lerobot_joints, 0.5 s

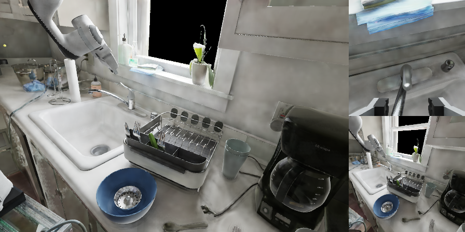R joints 8 14 0 -117 -42 151 117, 651 77 267, 45 -27 -85, -50 -87 1, 42. Camera -109 -601 483, 85 32 -42, 40 -91 11
{"j1.pos": 8.1, "j2.pos": 13.9, "j3.pos": 0.1, "j4.pos": -117.3, "j5.pos": -42.1, "j6.pos": 150.6, "j7.pos": 116.7, "grip.pos": 54}

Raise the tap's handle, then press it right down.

{"done": true}
